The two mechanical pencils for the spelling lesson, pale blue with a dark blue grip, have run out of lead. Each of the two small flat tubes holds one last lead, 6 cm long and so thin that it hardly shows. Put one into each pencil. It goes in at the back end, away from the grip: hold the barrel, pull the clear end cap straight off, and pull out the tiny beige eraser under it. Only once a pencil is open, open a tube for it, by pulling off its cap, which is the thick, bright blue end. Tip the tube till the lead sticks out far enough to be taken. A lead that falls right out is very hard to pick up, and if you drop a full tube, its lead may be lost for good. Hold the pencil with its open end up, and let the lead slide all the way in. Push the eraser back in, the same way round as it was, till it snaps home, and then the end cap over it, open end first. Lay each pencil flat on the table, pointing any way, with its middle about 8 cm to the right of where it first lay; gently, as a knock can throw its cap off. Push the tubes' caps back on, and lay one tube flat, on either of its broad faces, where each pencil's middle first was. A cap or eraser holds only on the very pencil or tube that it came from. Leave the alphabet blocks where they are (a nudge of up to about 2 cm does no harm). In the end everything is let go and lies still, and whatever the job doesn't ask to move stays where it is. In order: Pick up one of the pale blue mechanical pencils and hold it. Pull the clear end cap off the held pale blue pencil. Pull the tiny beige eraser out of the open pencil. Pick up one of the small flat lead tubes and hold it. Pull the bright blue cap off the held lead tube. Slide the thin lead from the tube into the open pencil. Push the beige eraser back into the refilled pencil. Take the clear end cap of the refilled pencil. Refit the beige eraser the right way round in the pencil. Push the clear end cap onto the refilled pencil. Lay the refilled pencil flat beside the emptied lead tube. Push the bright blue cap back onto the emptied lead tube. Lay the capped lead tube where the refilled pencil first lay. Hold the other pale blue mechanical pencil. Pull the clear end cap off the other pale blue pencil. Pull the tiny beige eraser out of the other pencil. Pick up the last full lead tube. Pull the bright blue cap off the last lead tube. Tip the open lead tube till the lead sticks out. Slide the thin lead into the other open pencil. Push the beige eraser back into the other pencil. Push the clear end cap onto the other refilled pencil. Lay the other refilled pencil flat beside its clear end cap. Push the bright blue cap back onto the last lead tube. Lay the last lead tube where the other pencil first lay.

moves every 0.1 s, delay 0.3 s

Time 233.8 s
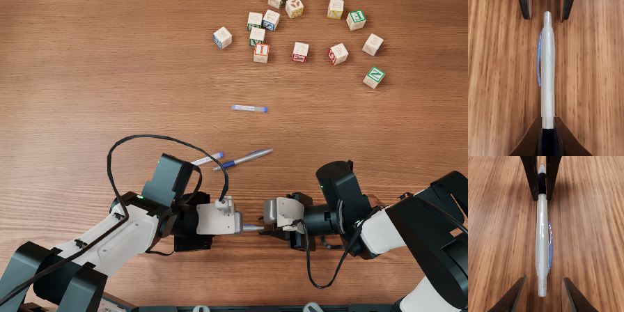C573 R513725282417556498499502600025 L494723281556583503504500400010

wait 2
R500499500501500501495
R500499500501500501495
R500499500501500500495
R499499501500500500495
R499499501500500501495
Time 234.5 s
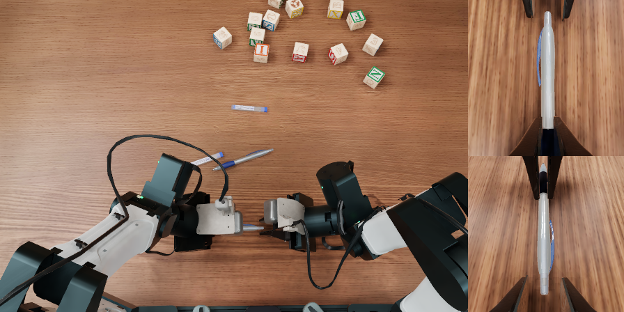C573 R513725282417556498499501600023 L494723281556583503504500400010

R499499501500500501495
R499499501500500501495
R499499501500500500495
R499499500500500500495
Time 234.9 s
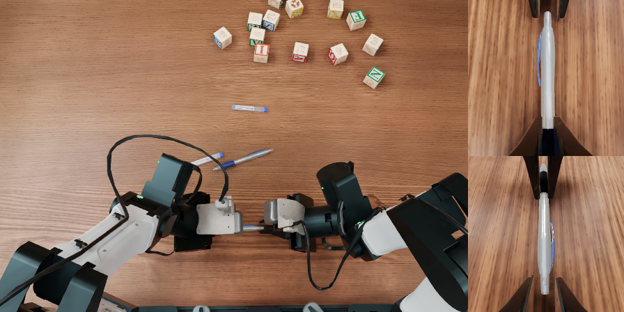C573 R513725282417556499499501600016 L494723281556583503504500400010

R499499500500500500495
R499499501500499500495
R500499501501499500495
hold
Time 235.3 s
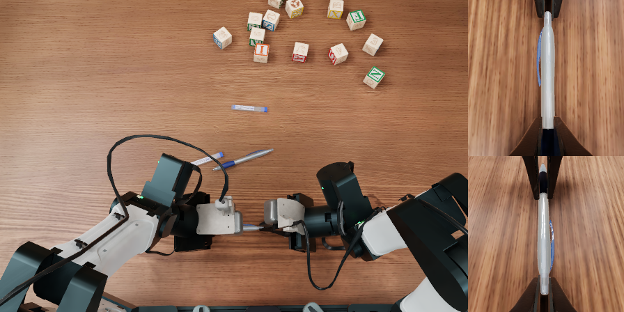C573 R513725282417556499499501600007 L494723281556583503504500400010

hold
hold
R499499501501500501508
hold
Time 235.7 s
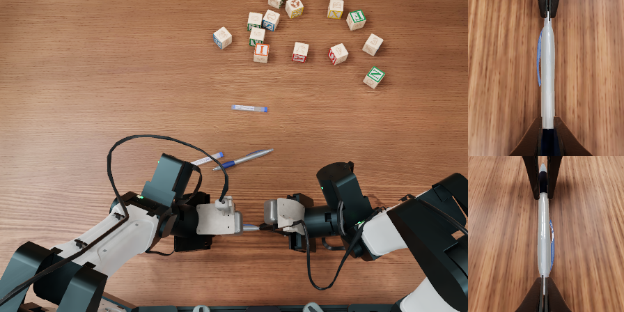C573 R513725282417556499499502600004 L494723281556582502504500400010

hold
hold
R500499500
R502499500
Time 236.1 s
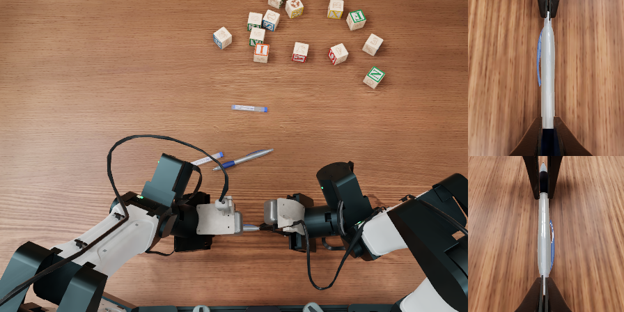C573 R513725282417556498499502600004 L494723281557582502504500400010

R504499499
R506498499
R508498498499499500500
R509498498
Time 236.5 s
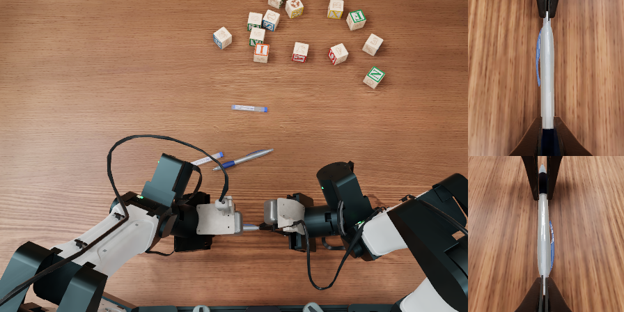C573 R513725282417556499499501600004 L494723281557582502504500400010

R513498497
R517497497500498501500
R527497495
R530496495502498501500
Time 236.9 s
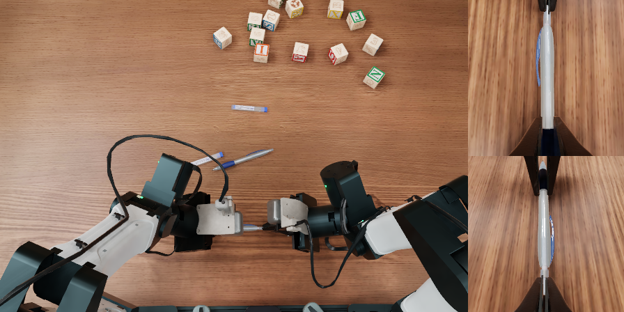C573 R515725282417556498499502600004 L494723281557582502504500400010

R522495496504497502500
R518495497506496503500
R518497497504497503500
R517496499504498503500
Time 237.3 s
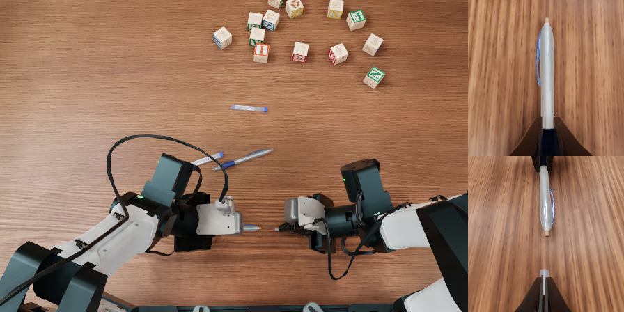C573 R524725281418557497501506600004 L494723281557582502504500400010

R514495501505498503500
R510494503506498502500
R508495506506498502500
R507496507505499502500
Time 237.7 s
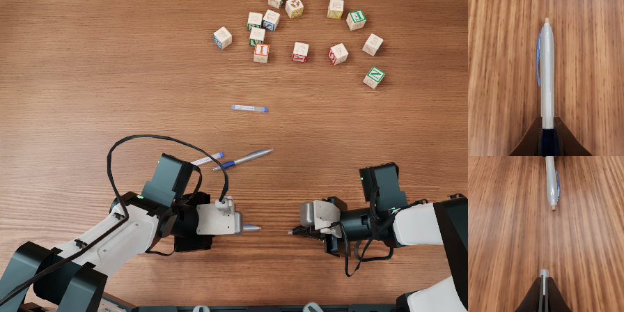C573 R530725280418557497501506600004 L494723281557582502504500400010

R507497507504500502500
R507499505
R505500503
R503501503
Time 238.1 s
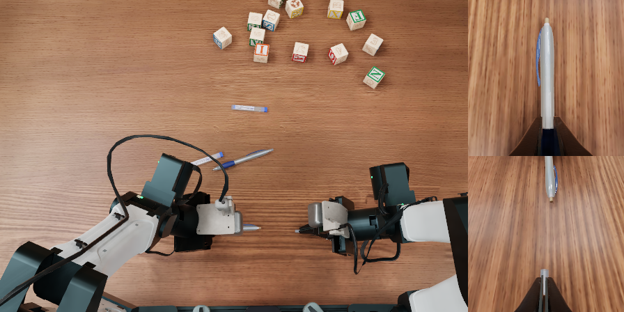C573 R533724281418557499500502600004 L494723281557582502504500400010

R501501502
hold
hold
hold
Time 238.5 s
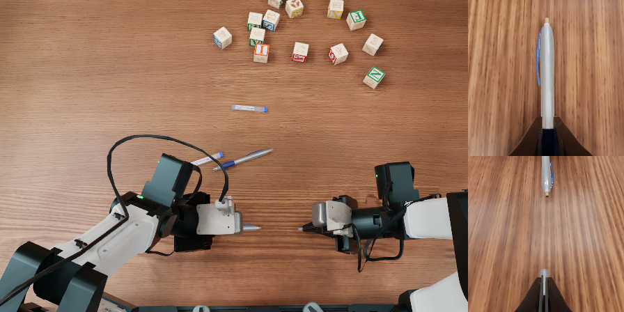C573 R534725281417556500500499600004 L494723281557582502504500400010

hold
hold
R501499500499501501518
R500499499499501501518
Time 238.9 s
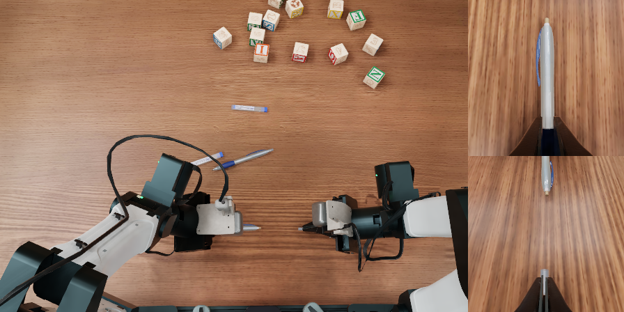C573 R534725282417556500500499600004 L494723281557582502504500400010

R500500499499500500510
hold
hold
hold
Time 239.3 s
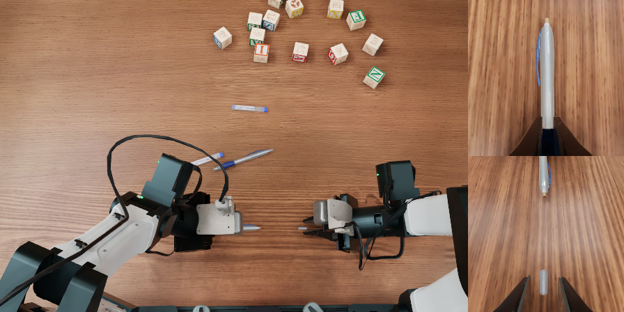C573 R534725282417555500500500600021 L494723281557582502504500400010

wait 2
R500500501
R500499501500501500500
R493496503
R485492504499502499500
R472492504
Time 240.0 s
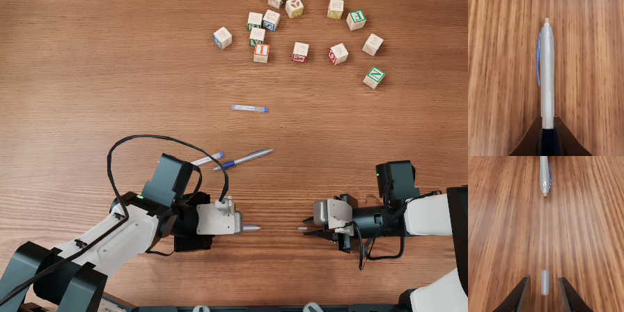C573 R534724282417555500500501600021 L494723281557582502504500400010

R468495501496503499500
R471501494491504498500
R479505492489505497500
R484507492490505497500
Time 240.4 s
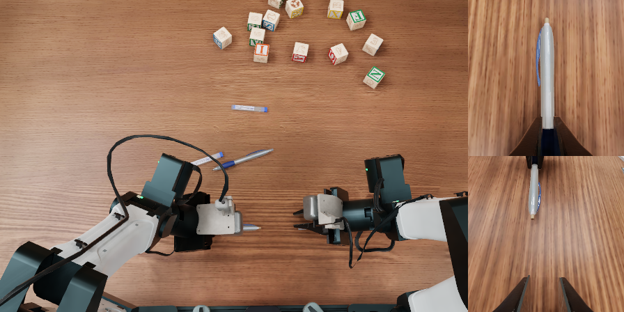C573 R529722285416554502498494600021 L494723281557582502504500400010

R488509492492504497500
R490510492493503496500
R492510492494503496500
R494508494496503497500
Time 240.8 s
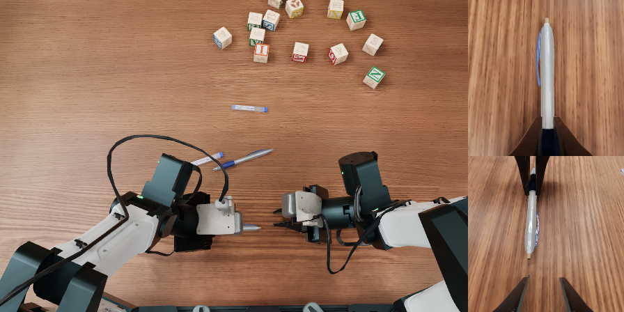C573 R519721285415553500498497600021 L494723281557582502504500400010

R495508495496503497500
R496509494496502497500
R496509494497501497500
R497507495498501498500
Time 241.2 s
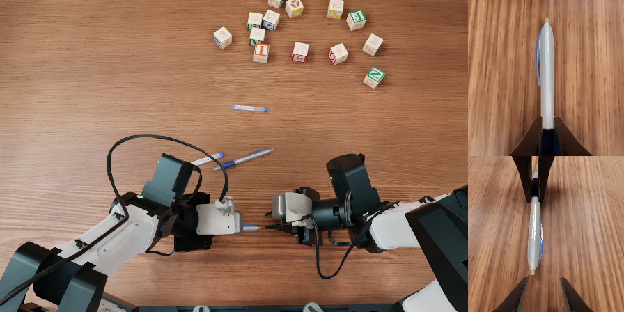C573 R516722284416554499498499600021 L494723281557582502504500400010

R497506496
R499505497
R500505497498502498500
R501504497498502498500
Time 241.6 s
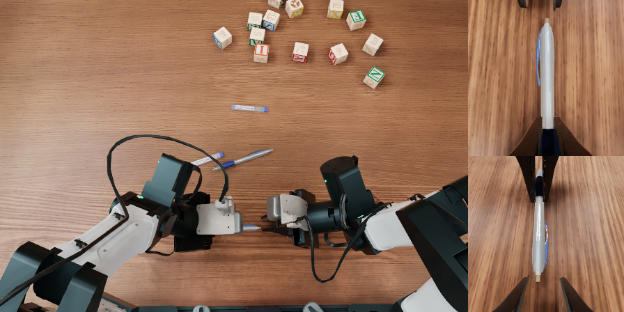C573 R514723283416555497498501600021 L494723281557582502504500400010

R501504497
R501504497
R501504497
R501504497
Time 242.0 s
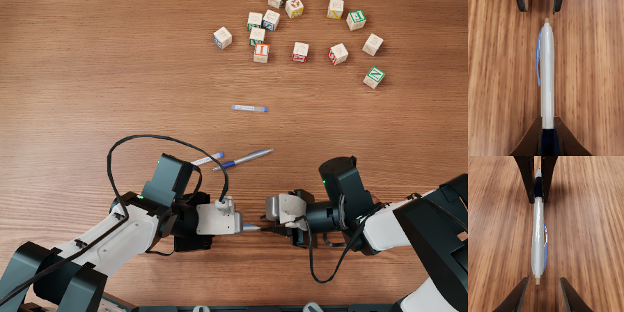C573 R514724283416555497498502600021 L494723281557582502504500400010

R502503496
R502502497
hold
hold
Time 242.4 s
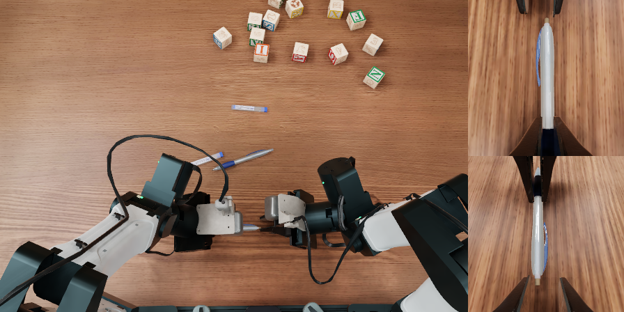C573 R513724283417556498499502600021 L494723281557582502504500400010

hold
R499500499
R497499499
R496499499
R496500499
R497500500
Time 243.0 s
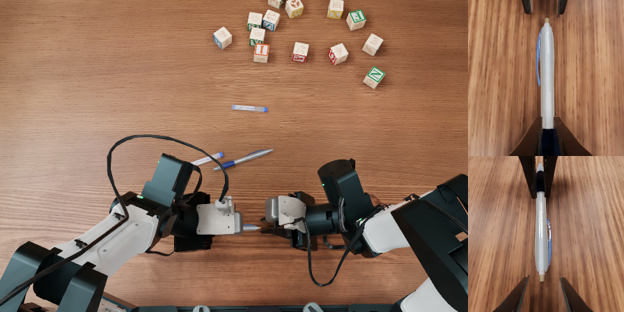C573 R514725282417556498500503600021 L494723281557582502504500400010

hold
hold
hold
R500501500500500500495
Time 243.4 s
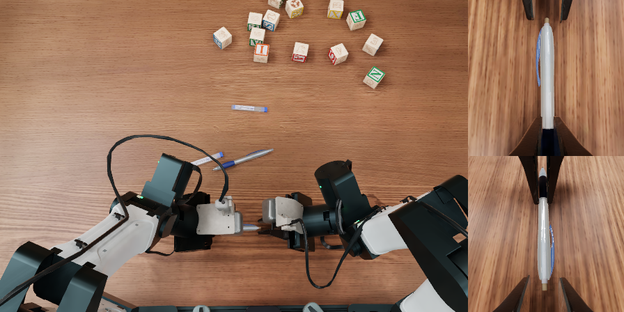C573 R512724282417556498499503600021 L494723281557582502504500400010

R500501500500500500495
R500501500500500500494
R500500500500500500494
R500500500500500500494
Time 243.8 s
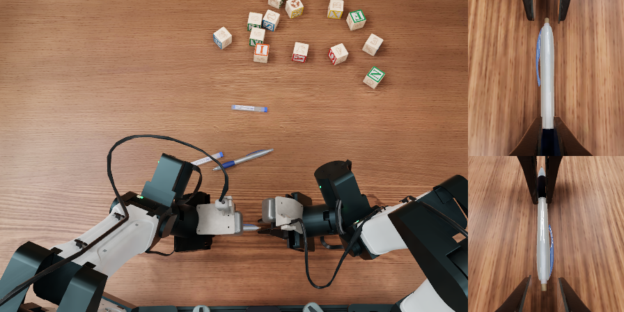C573 R512724282417556498500503600018 L494723281557582502504500400010

R500500500500500500495
R500500500500500500495
R500500500500500500495
hold
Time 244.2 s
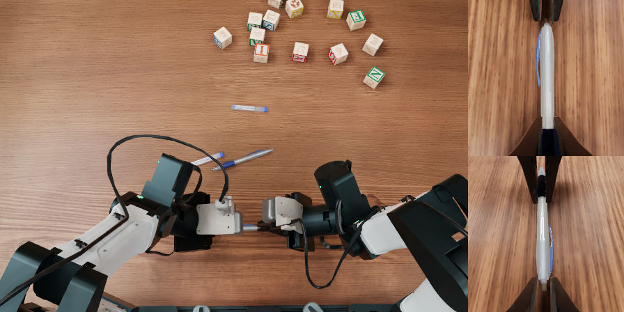C573 R512724282417556498500503600009 L494723281557582502504500400010

hold
hold
hold
hold
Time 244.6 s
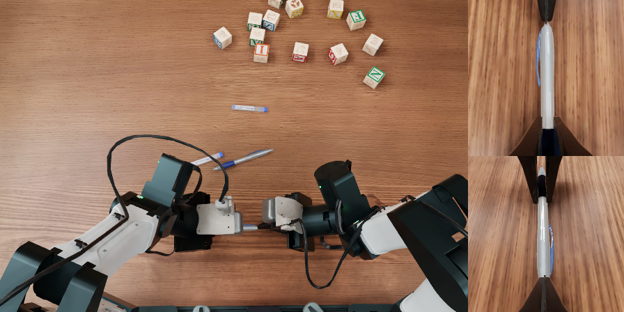C573 R512725282417556498500503600001 L494723281557582502504500400010

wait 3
R501500500
R503500499
R505500499
R508500499500499499500
R512498498
R514495499501499501500
R513493501503499502500
R512495502503500502500
R510496502504500502500
R509496502503500502500
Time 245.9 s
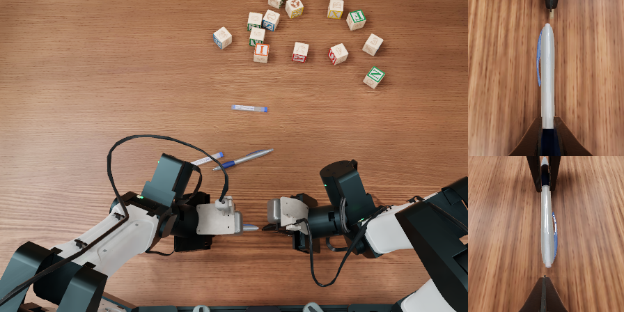C573 R516725281418557497500506600001 L494723281557582502504500400010

R510497502503501502500
R508498502503501501500
R506500502
R504500502
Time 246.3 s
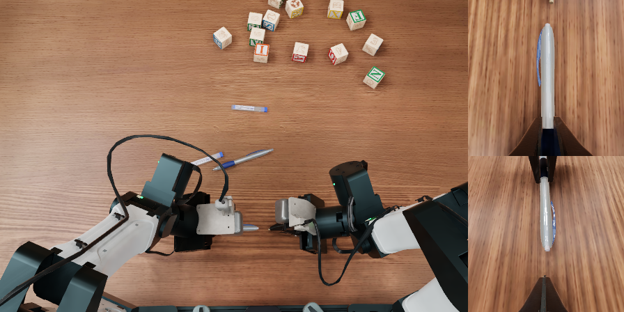C573 R519725281418557498501505600001 L494723281557582502504500400010

R503500502
R503500502
R503500502
R503500502
